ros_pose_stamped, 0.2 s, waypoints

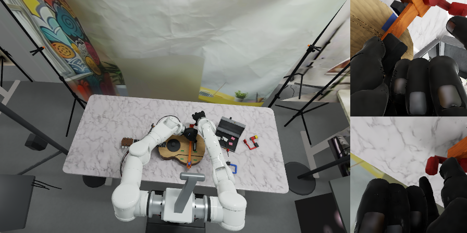R 630 -105 121, 0 35 -94, -100 0 0, 29, tips 17 -135 208, 30 -158 195, 12 -122 113, 25 -126 115, 25 -115 98. L 518 -70 87, 15 3 -99, -3 -100 -3, 15, tips -8 153 187, 1 165 190, -9 130 109, -4 126 98, 9 126 85. Camera -80 13 1416, 50 3 -87, 7 -100 0
right_pose: {position: {x: 0.6299, y: -0.1052, z: 0.1207}, orientation: {x: -0.698, y: 0.694, z: 0.123, w: 0.126}}
right_gripper: {position: 0.0286}
right_thumb: {thumb_x: 0.0170, thumb_y: -0.1348, thumb_z: 0.2085}
right_index: {index_x: 0.0296, index_y: -0.1578, index_z: 0.1946}
right_middle: {middle_x: 0.0123, middle_y: -0.1218, middle_z: 0.1127}
right_ring: {ring_x: 0.0253, ring_y: -0.1258, ring_z: 0.1148}
right_little: {little_x: 0.0251, little_y: -0.1150, little_z: 0.0980}
left_pose: {position: {x: 0.5177, y: -0.0698, z: 0.0874}, orientation: {x: -0.997, y: 0.016, z: -0.075, w: 0.015}}
left_gripper: {position: 0.0149}
left_thumb: {thumb_x: -0.0082, thumb_y: 0.1532, thumb_z: 0.1874}
left_index: {index_x: 0.0013, index_y: 0.1652, index_z: 0.1899}
left_middle: {middle_x: -0.0086, middle_y: 0.1301, middle_z: 0.1089}
left_ring: {ring_x: -0.0040, ring_y: 0.1264, ring_z: 0.0976}
left_little: {little_x: 0.0086, little_y: 0.1257, little_z: 0.0851}

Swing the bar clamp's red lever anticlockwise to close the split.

right_pose: {position: {x: 0.6290, y: -0.1055, z: 0.1133}, orientation: {x: -0.696, y: 0.696, z: 0.125, w: 0.125}}
right_gripper: {position: 0.0320}
right_thumb: {thumb_x: 0.0173, thumb_y: -0.1350, thumb_z: 0.2083}
right_index: {index_x: 0.0298, index_y: -0.1574, index_z: 0.1943}
left_pose: {position: {x: 0.5176, y: -0.0699, z: 0.0874}, orientation: {x: -0.997, y: 0.016, z: -0.074, w: 0.015}}
left_gripper: {position: 0.0000}
left_thumb: {thumb_x: -0.0090, thumb_y: 0.1538, thumb_z: 0.1872}
left_index: {index_x: 0.0011, index_y: 0.1657, index_z: 0.1901}
left_ring: {ring_x: -0.0039, ring_y: 0.1264, ring_z: 0.0976}
